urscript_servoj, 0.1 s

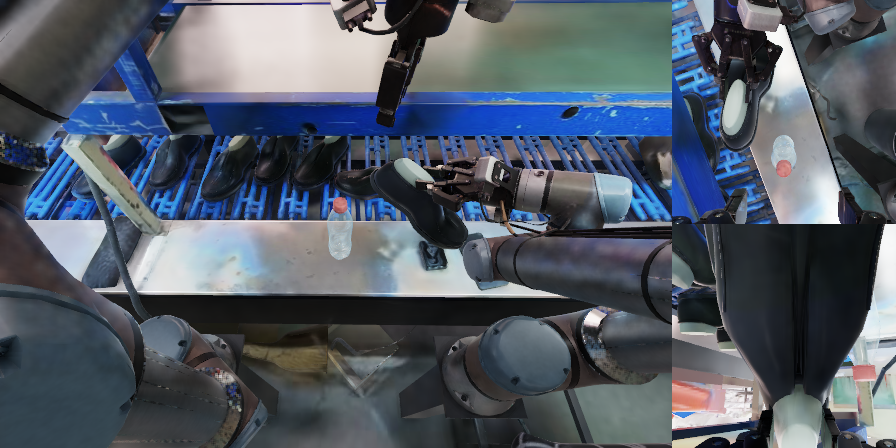R joints -81 -81 -156 27 139 -23, 337 -179 275, 45 83 -32, -88 47 0, 37. L joints -130 -90 -68 -114 95 -109, 281 -76 490, 3 10 -99, -94 35 0, 69. Camera -117 -3 774, 56 1 -83, 1 -100 -1
servoj([-1.4182, -1.4215, -2.7185, 0.4651, 2.4252, -0.4059]) # right
rq_move(148) # right
servoj([-2.2632, -1.5764, -1.1805, -1.9949, 1.6592, -1.8991]) # left
rq_move(53) # left

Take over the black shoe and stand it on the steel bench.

servoj([-1.3608, -1.3434, -2.7217, 0.4010, 2.4135, -0.3941]) # right
rq_move(255) # right
rq_move(52) # left
